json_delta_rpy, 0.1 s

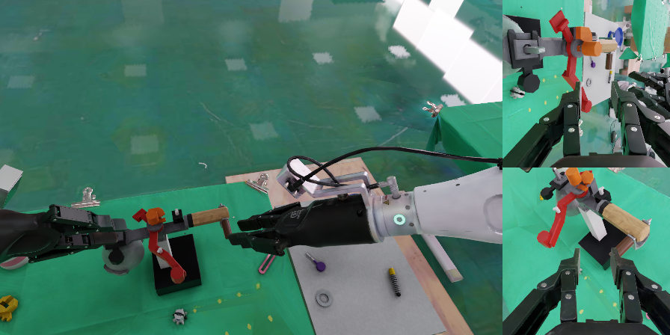R 488 -121 264, 35 73 -58, 75 -59 -29, 34. L 509 88 290, 24 -79 -57, 7 -57 82, 33. Camera 220 -48 763, 63 -19 -75, -20 -98 7

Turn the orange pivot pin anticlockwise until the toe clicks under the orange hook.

{"left": {"position": {"x": 1.2, "y": -2.2, "z": 0.2}, "rotation": {"roll": 2.2, "pitch": -2.3, "yaw": -2.6}, "grip": 0.35}}
